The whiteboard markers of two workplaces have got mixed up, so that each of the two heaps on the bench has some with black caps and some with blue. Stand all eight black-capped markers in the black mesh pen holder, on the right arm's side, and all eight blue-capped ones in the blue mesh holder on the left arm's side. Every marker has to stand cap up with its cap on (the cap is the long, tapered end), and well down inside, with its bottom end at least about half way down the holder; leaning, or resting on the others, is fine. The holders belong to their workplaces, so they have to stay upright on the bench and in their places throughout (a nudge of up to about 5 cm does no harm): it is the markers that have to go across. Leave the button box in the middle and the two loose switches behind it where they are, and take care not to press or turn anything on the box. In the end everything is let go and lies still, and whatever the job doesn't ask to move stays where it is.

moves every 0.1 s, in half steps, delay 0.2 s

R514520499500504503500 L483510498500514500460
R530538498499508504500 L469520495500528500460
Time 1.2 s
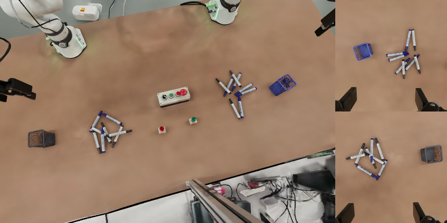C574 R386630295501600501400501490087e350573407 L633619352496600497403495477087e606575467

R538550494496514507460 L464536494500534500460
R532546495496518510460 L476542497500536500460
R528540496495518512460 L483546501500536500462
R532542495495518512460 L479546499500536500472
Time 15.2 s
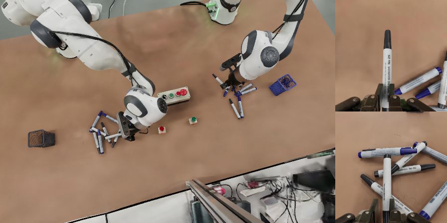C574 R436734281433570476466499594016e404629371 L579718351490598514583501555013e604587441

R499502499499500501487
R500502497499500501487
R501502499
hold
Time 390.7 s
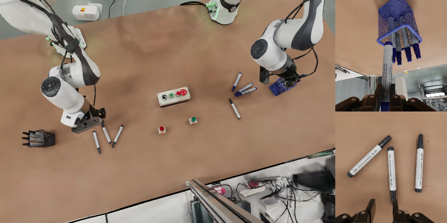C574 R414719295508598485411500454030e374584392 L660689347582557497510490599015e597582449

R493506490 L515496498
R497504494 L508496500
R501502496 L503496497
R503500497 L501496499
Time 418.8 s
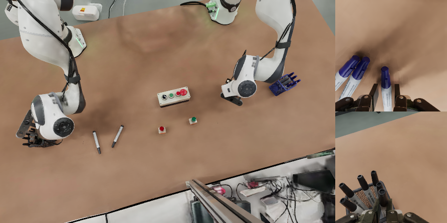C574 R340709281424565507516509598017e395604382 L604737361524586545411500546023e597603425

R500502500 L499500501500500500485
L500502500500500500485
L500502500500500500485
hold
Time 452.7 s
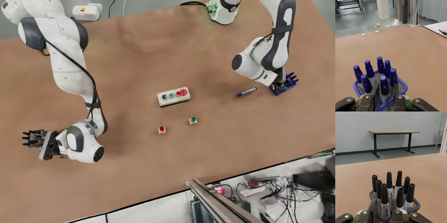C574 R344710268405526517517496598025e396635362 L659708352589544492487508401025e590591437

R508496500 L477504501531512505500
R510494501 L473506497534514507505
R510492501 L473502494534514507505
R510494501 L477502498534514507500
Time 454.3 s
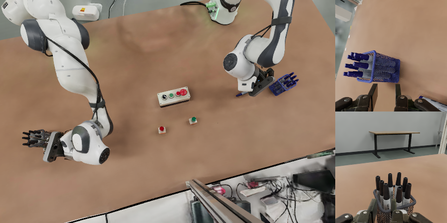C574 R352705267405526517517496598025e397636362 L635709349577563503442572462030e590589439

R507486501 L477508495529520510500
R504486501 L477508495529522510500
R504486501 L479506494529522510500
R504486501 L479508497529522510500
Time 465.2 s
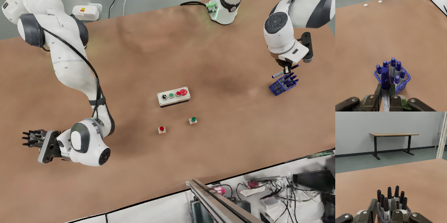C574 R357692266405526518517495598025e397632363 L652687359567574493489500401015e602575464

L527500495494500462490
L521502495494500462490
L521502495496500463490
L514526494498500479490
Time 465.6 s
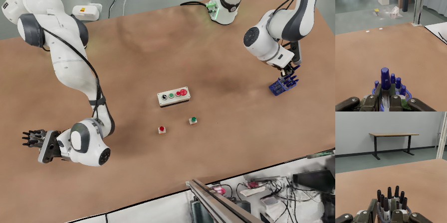C574 R357692266405526518517495598025e397632363 L657688358584553491489500401015e600578457

L504552496498500493490
L503560497
L504550496
L503540494
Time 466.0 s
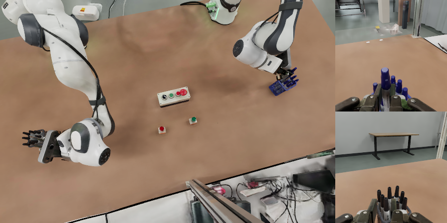C574 R357692266405526518517495598025e397632363 L658695358590542490489500401015e597582449

L503532494
L503518497
L503516497
L501514496
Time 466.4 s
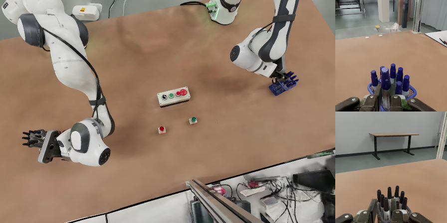C574 R357692266405526518517495598025e397632363 L659703358590542490489500401015e597586443

L501520496
L501518496
L501514496
L501512499
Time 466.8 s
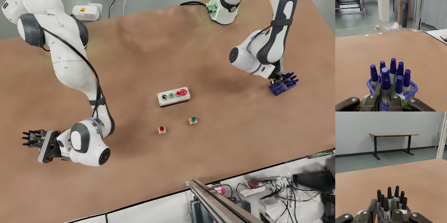C574 R357692266405526518517495598025e397632363 L659707358590542490489500401015e596587441

L501512499500500500514
L500510497500500500510
L501506496500500500510
L501502496
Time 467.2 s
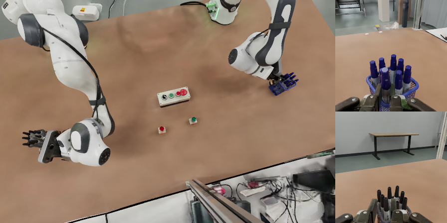C574 R357692266405526518517495598025e397632363 L659709358590542490489500401018e596588440

hold
hold
hold
hold
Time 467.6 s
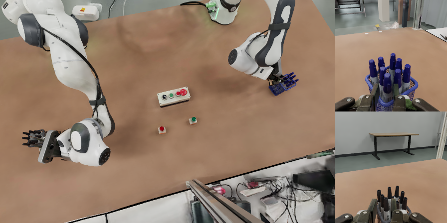C574 R357692266405526518517495598025e397632363 L659709358590541490489500401025e596589439

hold
hold
L475480504
L448460506
L444432511
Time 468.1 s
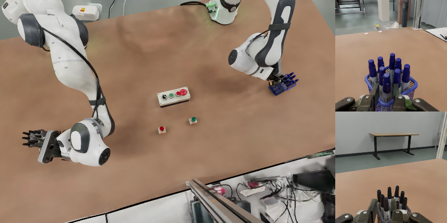C574 R357692266405526518517495598025e397632363 L658709357590542490489500401025e596588440

L458424513
L479428511
L482430508
L486458506
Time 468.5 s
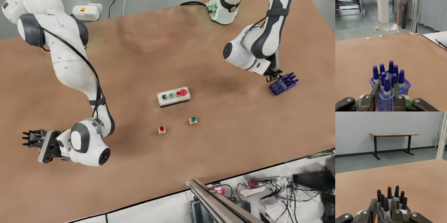C574 R357692266405526518517495598025e397632363 L649696358590541489489499401025e595583448

L493488507
L502510507
L500504503
hold
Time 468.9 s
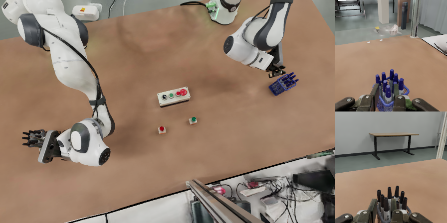C574 R357692266405526518517495598025e397632363 L647689359590541490489500401025e595580453

hold
hold
hold
hold
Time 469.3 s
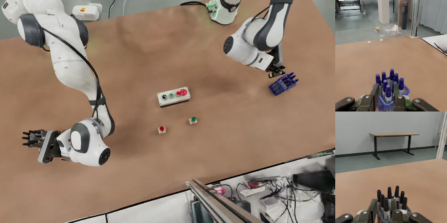C574 R357692266405526518517495598025e397632363 L647689359590541490489500401025e595580453

hold
hold
hold
hold
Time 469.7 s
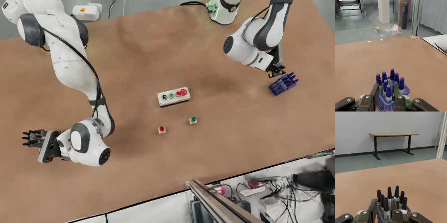C574 R357692266405526518517495598025e397632363 L647689359590541490489500401025e595580453

hold
hold
hold
hold
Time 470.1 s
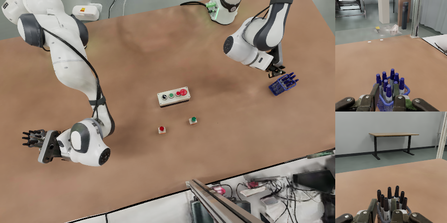C574 R357692266405526518517495598025e397632363 L647689359590541490489500401025e595580453

hold
hold
hold
hold
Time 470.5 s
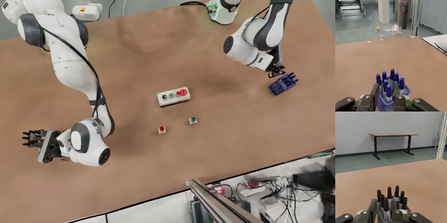C574 R357692266405526518517495598025e397632363 L647689359590541490489500401025e595580453

done
